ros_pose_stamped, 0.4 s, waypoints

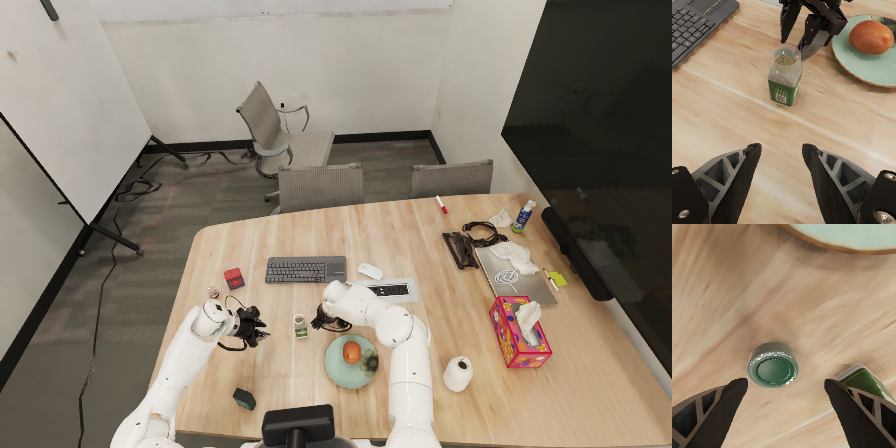R 567 -37 41, 23 28 -93, -70 71 4, 63. L 487 157 133, 23 -53 -82, -92 -40 0, 35. Camera -122 -66 1248, 70 -4 -71, -9 -100 -3
right_pose: {position: {x: 0.5667, y: -0.0368, z: 0.0406}, orientation: {x: -0.370, y: 0.911, z: 0.085, w: 0.162}}
right_gripper: {position: 0.0628}
left_pose: {position: {x: 0.4874, y: 0.1573, z: 0.1328}, orientation: {x: 0.797, y: -0.523, z: 0.251, w: 0.166}}
left_gripper: {position: 0.0353}

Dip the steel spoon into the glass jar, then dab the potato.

right_pose: {position: {x: 0.5314, y: -0.0886, z: 0.0795}, orientation: {x: -0.214, y: 0.931, z: 0.221, w: 0.196}}
right_gripper: {position: 0.0501}
left_pose: {position: {x: 0.4873, y: 0.1571, z: 0.1327}, orientation: {x: 0.797, y: -0.523, z: 0.251, w: 0.166}}
left_gripper: {position: 0.0341}
